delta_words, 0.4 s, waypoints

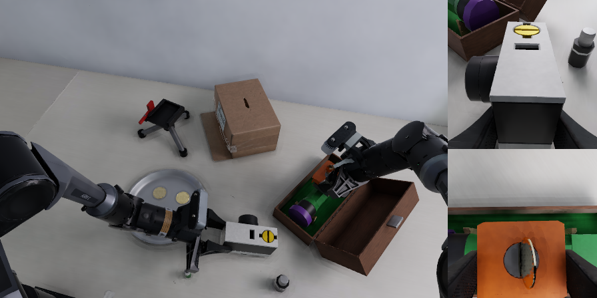R 246 574 356, -30 91 29, 71 1 70, 66. L 4 639 239, 87 49 -4, -5 0 -100, 42. Camera 688, 0 80 60, 100 0 0

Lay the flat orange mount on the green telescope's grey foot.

R right 1 down 8 away 1 tipaway 0 close 6 L right 0 tipaway 0 close 42
